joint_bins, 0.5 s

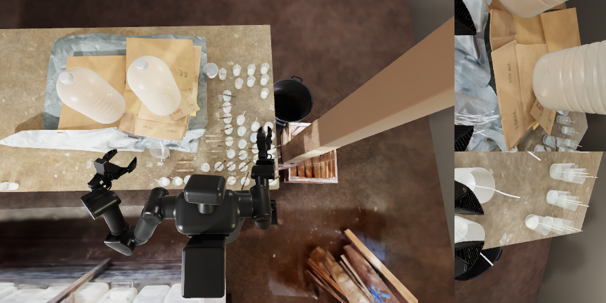R joints 20 -10 -5 -140 6 57 1, 443 -331 120, 85 -18 -49, -3 -96 29, 32. L joints 38 28 82 -150 34 70 -65, 268 442 318, 76 -30 -58, -37 -93 -2, 105. Camera 75 -84 1465, 17 0 -99, -2 -100 0

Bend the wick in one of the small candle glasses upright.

147 112 103 125 99 114 126 77 128 128 128 128 128 128 128 255
